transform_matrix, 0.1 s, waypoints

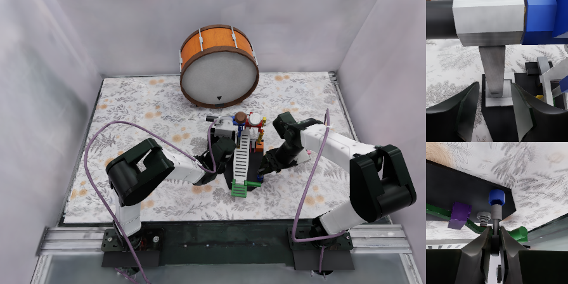R 217 -141 63, -6 24 -97, -94 -34 -2, 9. L 359 5 72, 95 -12 -29, -14 -99 -4, 42. Camera -126 23 853, 51 2 -86, 0 -100 -2
right matrix: 0.337 -0.939 -0.064 0.217 -0.907 -0.342 0.243 -0.141 -0.250 -0.024 -0.968 0.063; gripper: 0.009
left matrix: 0.287 -0.137 0.948 0.359 -0.075 -0.990 -0.120 0.005 0.955 -0.037 -0.294 0.072; gripper: 0.042

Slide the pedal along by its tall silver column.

right matrix: 0.334 -0.940 -0.068 0.218 -0.909 -0.341 0.239 -0.141 -0.247 -0.018 -0.969 0.063; gripper: 0.000
left matrix: 0.250 -0.126 0.960 0.373 -0.035 -0.992 -0.121 0.002 0.968 -0.003 -0.253 0.089
